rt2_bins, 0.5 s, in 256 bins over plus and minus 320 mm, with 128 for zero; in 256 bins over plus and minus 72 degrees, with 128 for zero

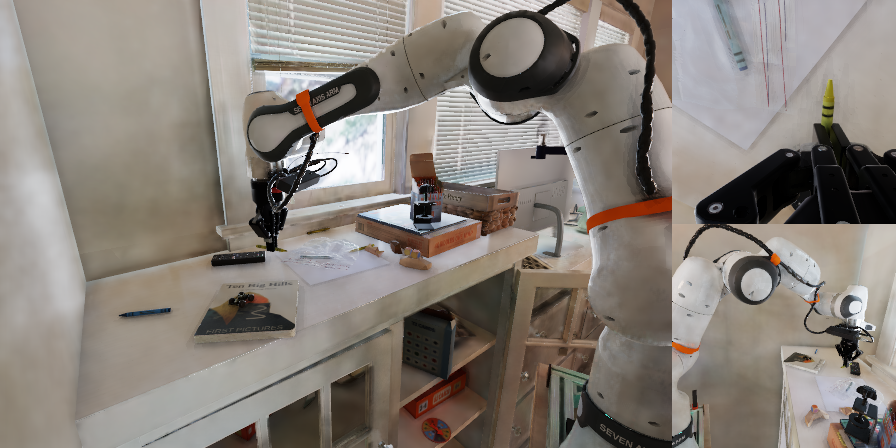R 690 -3 56, 2 -2 -100, -18 98 -2, 7. Camera 136 528 332, 54 -79 -29, -83 -56 -2

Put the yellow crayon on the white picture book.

0 128 128 128 129 128 128 255
